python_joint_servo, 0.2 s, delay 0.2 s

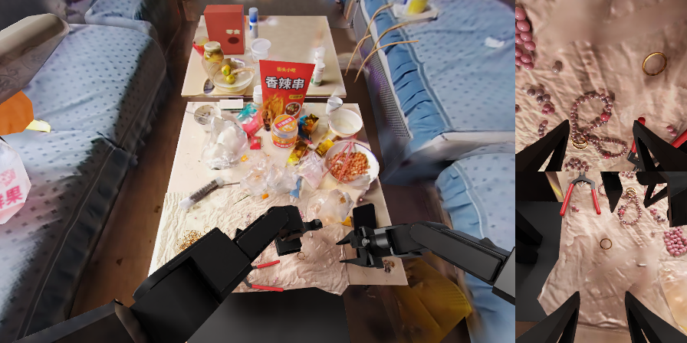R joints -13 41 58 -67 10 42 -20, 344 -208 85, -2 70 -71, 100 3 1, 45. L joints 16 7 -45 49 -8 -32 -64, 389 -40 43, -3 6 -100, -98 -22 2, 64. Torso joints 60. Base. Camera 216 27 771, 50 1 -87, 0 -100 -1
right.servo_j([-0.229, 0.717, 1.004, -1.173, 0.168, 0.735, -0.349])
right.gripper.move(0.045)
left.servo_j([0.273, 0.117, -0.790, 0.858, -0.148, -0.555, -1.123])
left.gripper.move(0.064)
torso.move(0.060)
base.move(0.000, 0.000, 0.000)

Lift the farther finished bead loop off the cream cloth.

right.gripper.move(0.046)
left.servo_j([0.290, 0.126, -0.804, 0.787, -0.159, -0.537, -1.078])
left.gripper.move(0.065)
